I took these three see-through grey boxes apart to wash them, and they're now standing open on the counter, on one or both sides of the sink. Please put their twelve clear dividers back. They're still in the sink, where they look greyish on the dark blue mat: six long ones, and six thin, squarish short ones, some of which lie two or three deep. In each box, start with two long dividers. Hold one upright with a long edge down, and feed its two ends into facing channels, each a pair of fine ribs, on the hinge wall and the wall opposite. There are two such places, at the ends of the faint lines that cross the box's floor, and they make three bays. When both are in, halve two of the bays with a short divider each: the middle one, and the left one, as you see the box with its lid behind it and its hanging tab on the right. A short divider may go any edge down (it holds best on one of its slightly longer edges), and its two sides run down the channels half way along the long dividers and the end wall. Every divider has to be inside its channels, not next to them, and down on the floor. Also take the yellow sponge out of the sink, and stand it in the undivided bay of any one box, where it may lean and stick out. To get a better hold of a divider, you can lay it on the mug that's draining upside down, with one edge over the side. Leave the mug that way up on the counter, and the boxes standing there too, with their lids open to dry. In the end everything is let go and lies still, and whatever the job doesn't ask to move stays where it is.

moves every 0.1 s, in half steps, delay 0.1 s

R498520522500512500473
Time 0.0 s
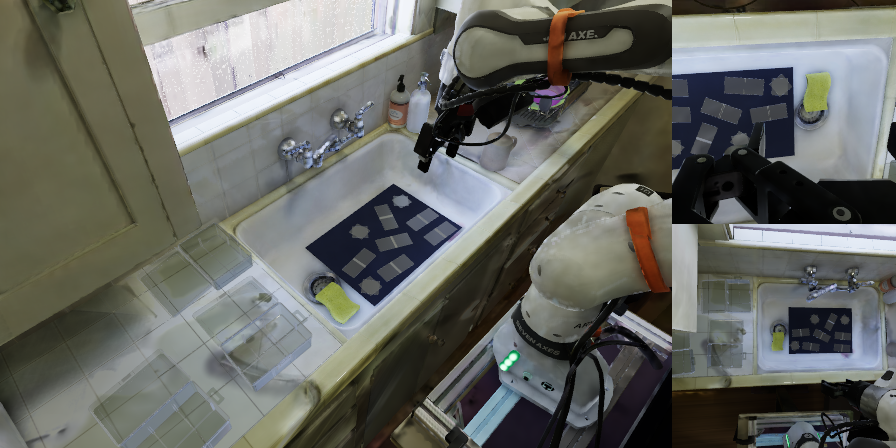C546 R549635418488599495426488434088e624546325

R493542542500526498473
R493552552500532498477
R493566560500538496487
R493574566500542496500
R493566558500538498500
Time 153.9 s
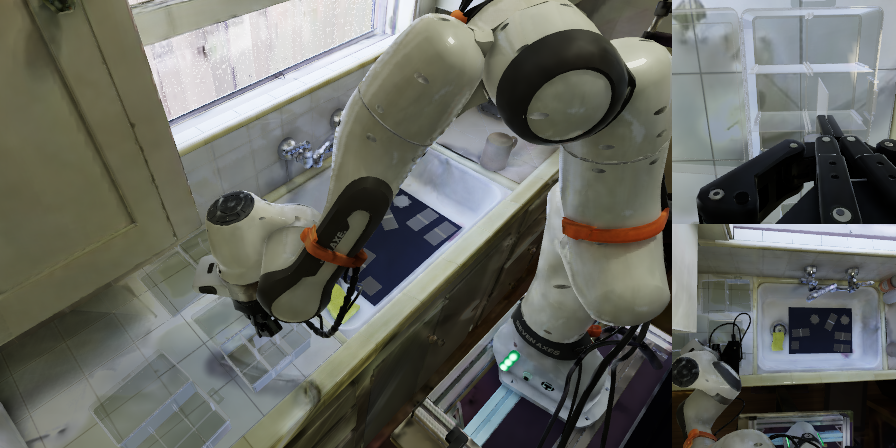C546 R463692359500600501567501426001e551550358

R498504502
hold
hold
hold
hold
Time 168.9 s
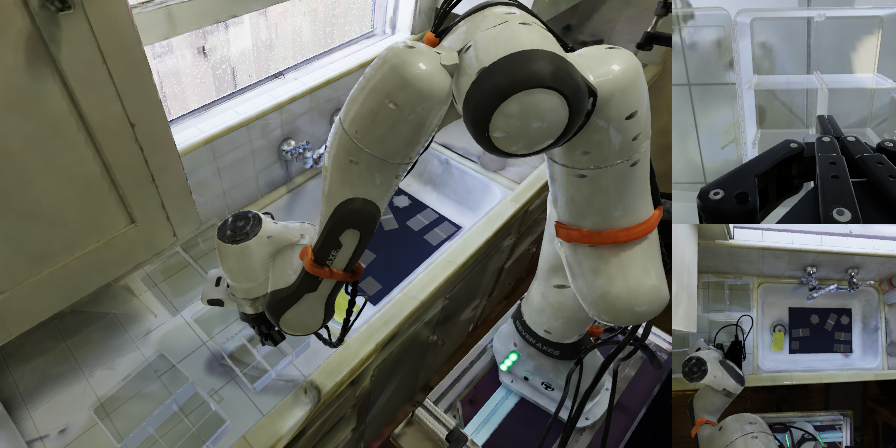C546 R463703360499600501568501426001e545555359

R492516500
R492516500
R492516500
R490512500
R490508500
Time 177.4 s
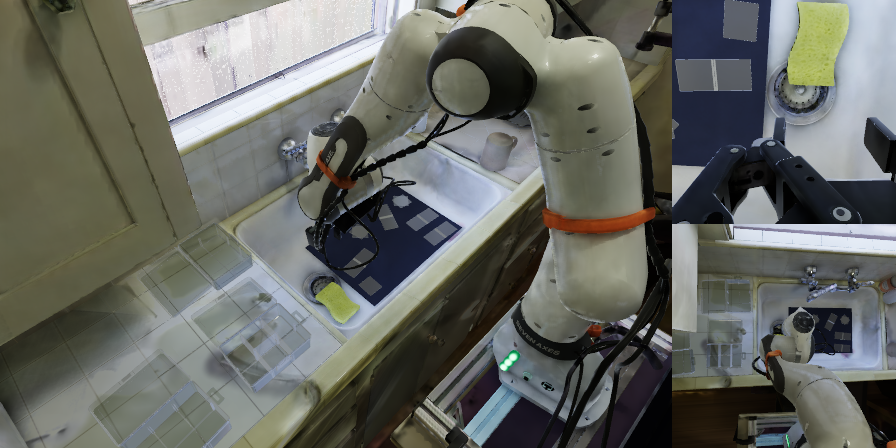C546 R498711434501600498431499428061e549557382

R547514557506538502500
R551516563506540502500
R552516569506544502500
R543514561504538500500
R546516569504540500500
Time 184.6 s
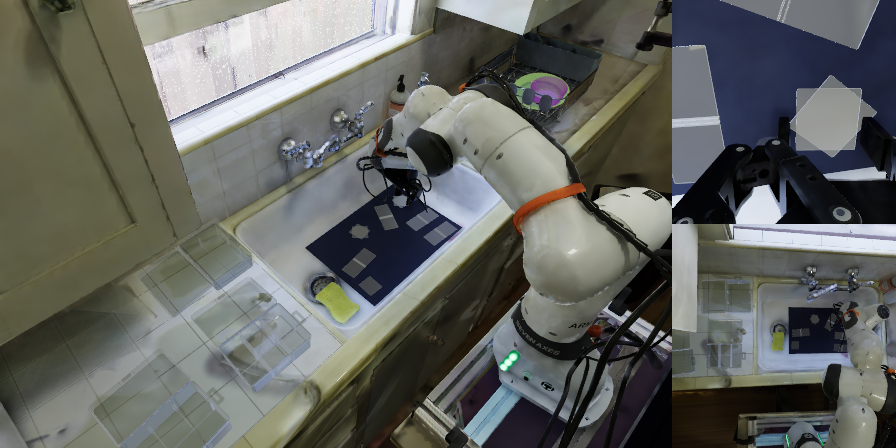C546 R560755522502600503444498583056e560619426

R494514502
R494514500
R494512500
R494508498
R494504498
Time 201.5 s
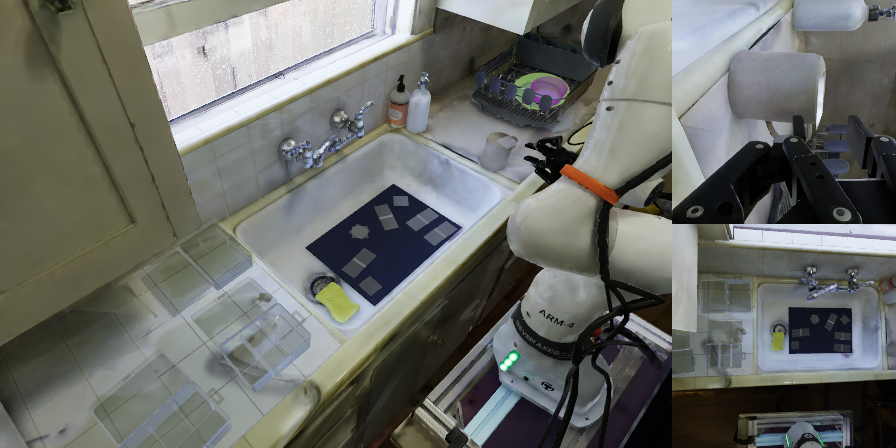C546 R639687503454526585487403522036e622565410

R498514518510500508500
R496516518508500506500
R494516522
R491516524
R496516518
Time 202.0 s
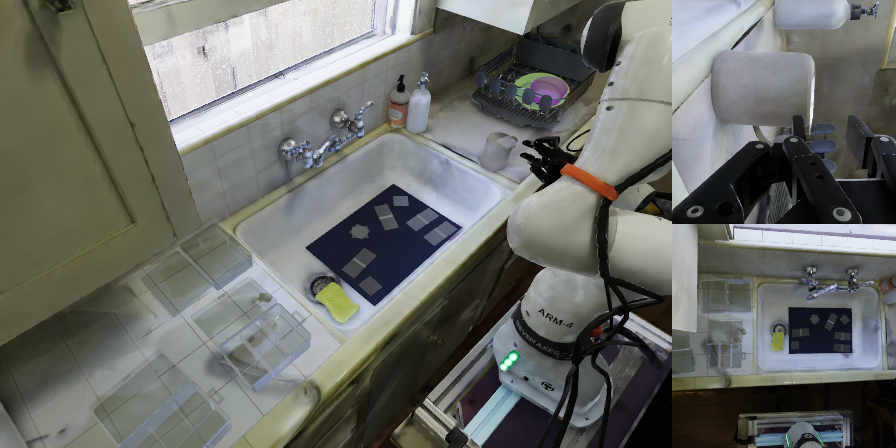C546 R637687506453519586490402516036e624568412

R496516516
R496516516
R496518516
R494518516
R492520518494500502500
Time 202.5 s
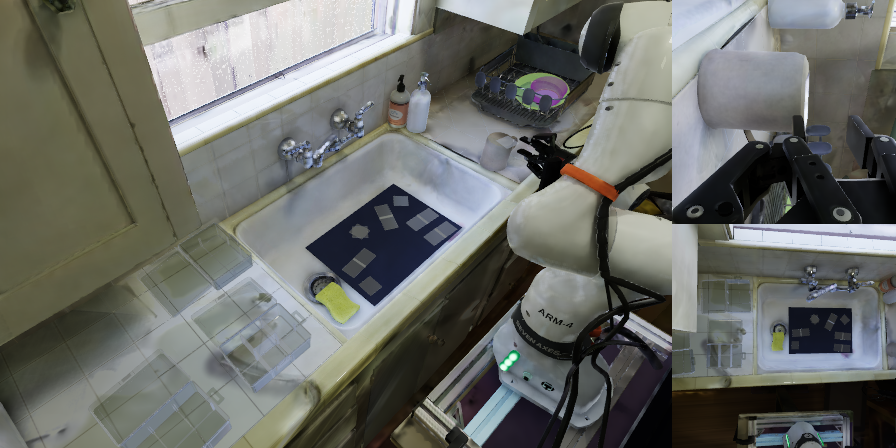C546 R636685509453517587491401514036e624569413

R494522514492500500500
R496524510492500500500
R498524506492500500500
R500526502490502500500
R502526502490502500500
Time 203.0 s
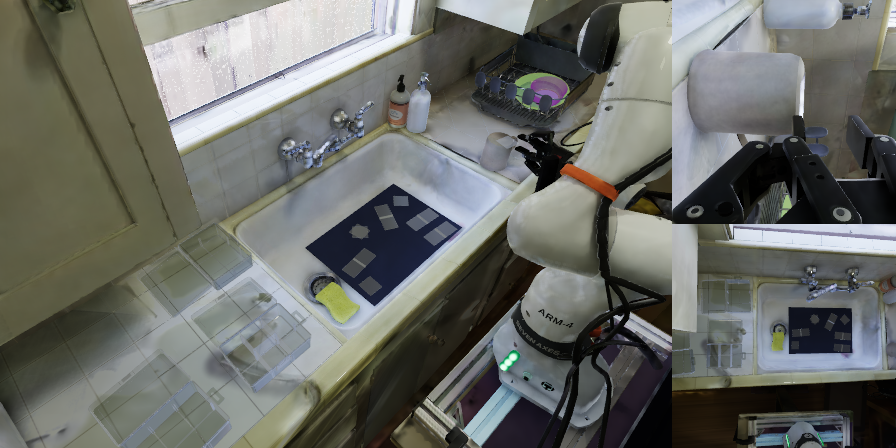C546 R635685511453516587491401513036e624569413

R500526502490500500500
R498522502492500502500
R500514502494500502500
R502508502
R504502500
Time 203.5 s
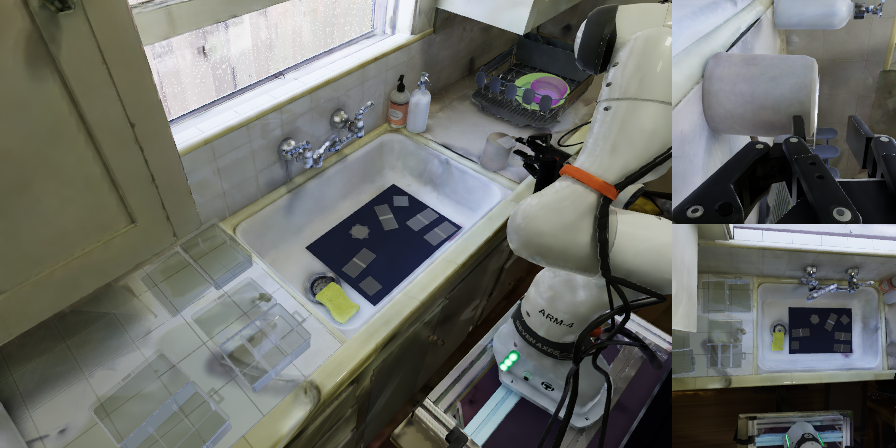C546 R634688511453519586491402517037e623570414

R504498498
R504496498
hold
hold
R498496498
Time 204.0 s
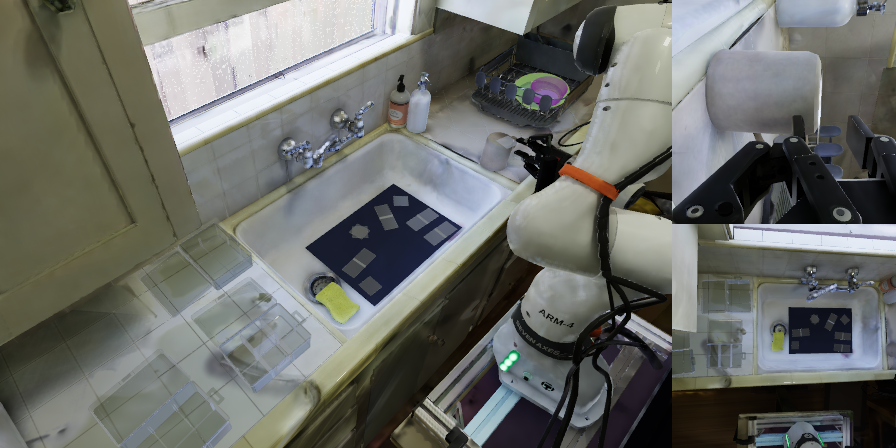C546 R635689511453520586491402518037e623570415

R496498498
R498498498
R498498498
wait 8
R496496504
R492496508
R490496512
R488496518
R488496522
R489494524
R494496520
R498498516
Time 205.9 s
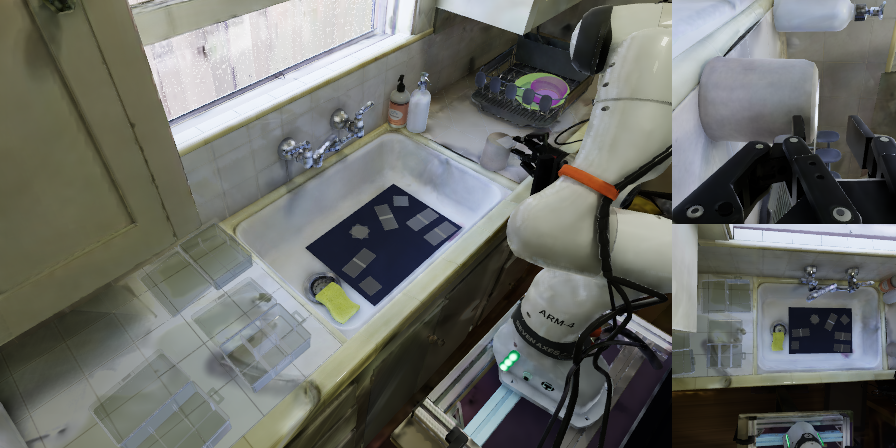C546 R633688513452519586491402517037e622570415

R502500512
R504502512
R502502510
R502502508
R502502504
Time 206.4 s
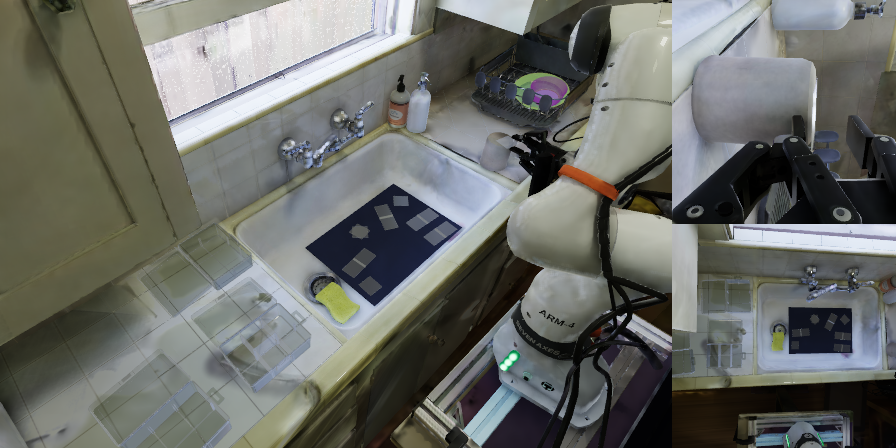C546 R633688514453519586491402517037e622570415

hold
hold
hold
hold
hold
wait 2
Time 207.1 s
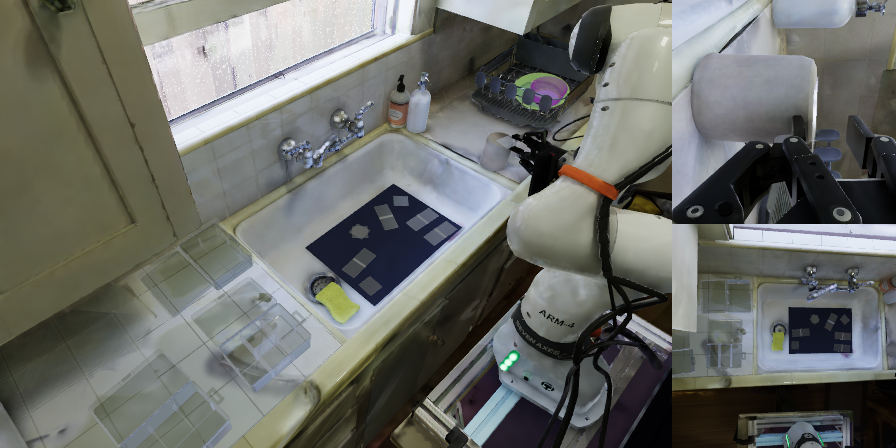C546 R633688515453520586491402518037e622570415

hold
hold
R498502498500500500463
R500502498500500500463
R500502498500500500467
R500502498500500500477
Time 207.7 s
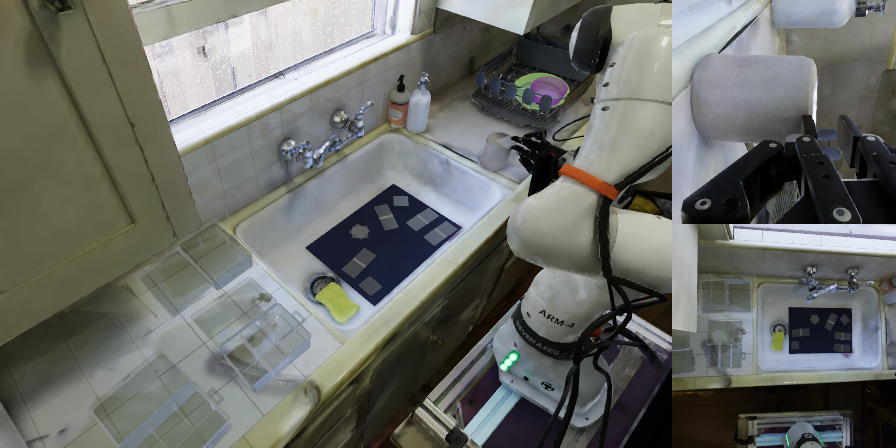C546 R633688515453520586491402518012e622570415

R500502498500500500488
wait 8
R498480490500498500499
R496460482500496500499
R477452467496486498499
R457442453492476496499
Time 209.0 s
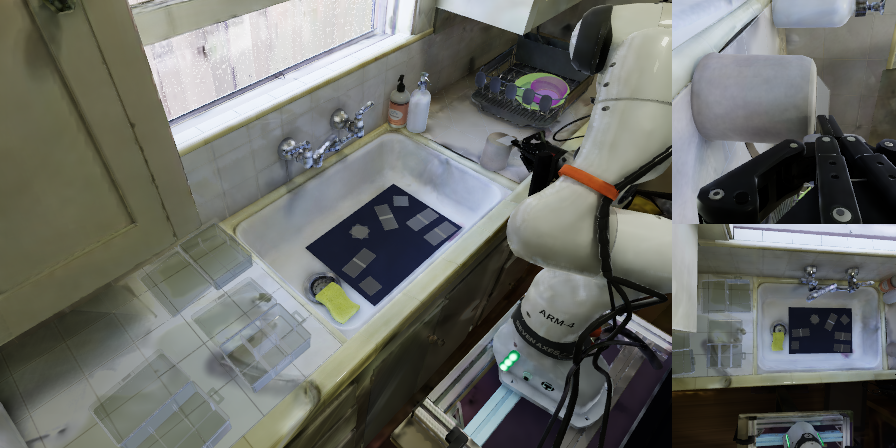C546 R633687514453520586491402518001e622570415

R435446445490468494499
R419454440488462492499
R423466448488466492499
R417474448486466490499
R413480446486464488499
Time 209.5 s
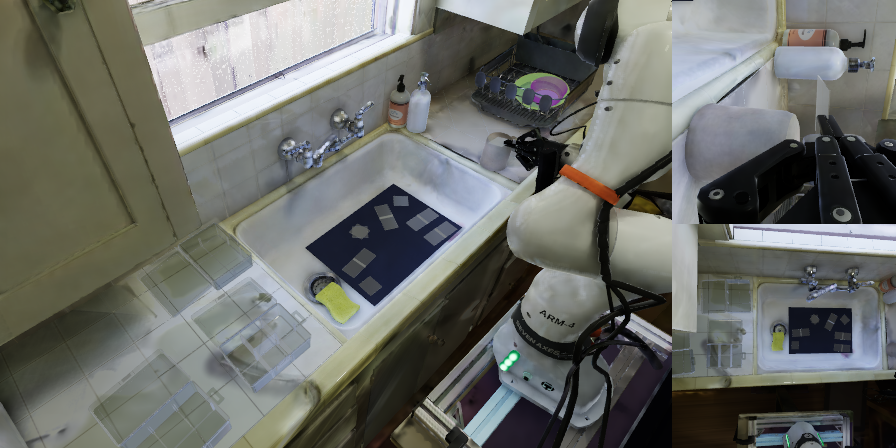C546 R621682506437526573483403520001e619564410

R423482450486466488499
R421482448488464488499
R419482446488464486499
R429482448488468486499
R425482446488466484499
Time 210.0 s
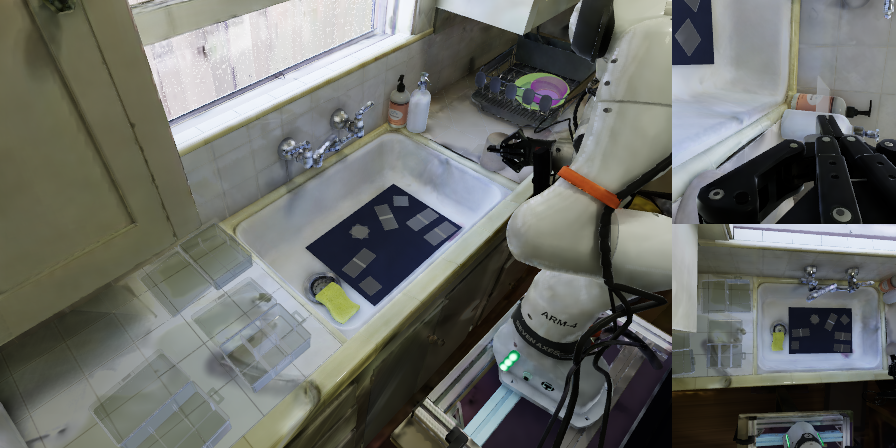C546 R608682498425534557474406521001e615560409

R421480444488464484499
R429480448490468486499
R425480448490466484499
R423482444492464482499
R431484448492466484499
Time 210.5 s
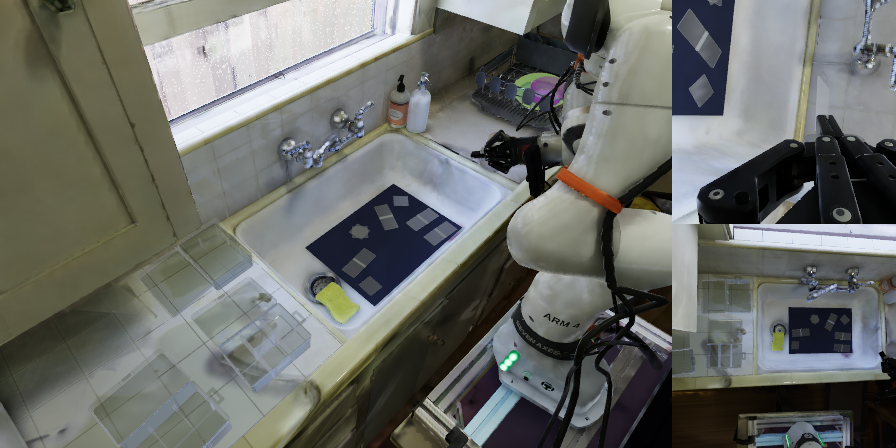C546 R593682489417543536461410518001e609557406

R427482448494466482499
R423482446494464482499
R431482450494468482499
R425482448496466482499
R423482446496464480499
